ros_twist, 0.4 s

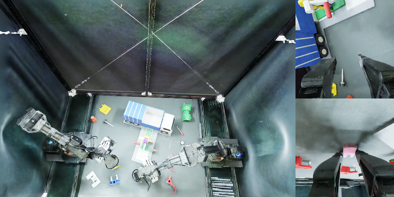R -104 -86 13, 23 -43 -87, 89 46 0, 20. L -5 190 161, 32 -52 -79, -73 40 -55, 40. Camera -218 11 1257, 44 -2 -90, 3 -100 3

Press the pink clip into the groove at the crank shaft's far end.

right_twist: {linear: {x: 0.003, y: 0.001, z: 0.019}, angular: {x: 0.00, y: -0.01, z: 0.00}}
right_gripper: {position: 0.013}
left_twist: {linear: {x: 0.000, y: 0.000, z: 0.000}, angular: {x: 0.00, y: 0.00, z: 0.00}}
left_gripper: {position: 0.041}
